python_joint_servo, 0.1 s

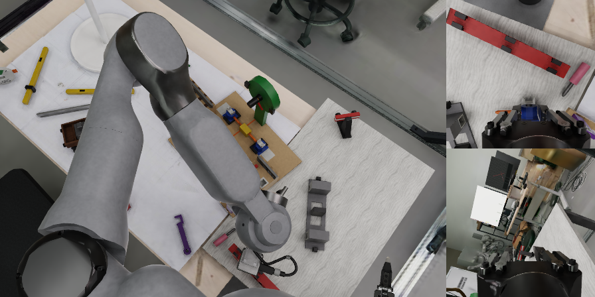R joints -106 76 38 122 79 -17 -14, 377 -173 145, 91 39 -11, 4 -37 -93, 33. L joints 154 60 -86 -124 19 32 63, 289 85 19, 15 5 -99, -35 94 0, 26. Camera 91 35 1016, 29 24 -93, 64 -77 0
right.servo_j([-1.855, 1.324, 0.662, 2.136, 1.372, -0.305, -0.250])
right.gripper.move(0.033)
left.servo_j([2.682, 1.041, -1.507, -2.170, 0.324, 0.551, 1.097])
left.gripper.move(0.026)

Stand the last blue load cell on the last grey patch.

right.gripper.move(0.034)
left.servo_j([2.657, 1.031, -1.522, -2.191, 0.305, 0.547, 1.116])
left.gripper.move(0.000)
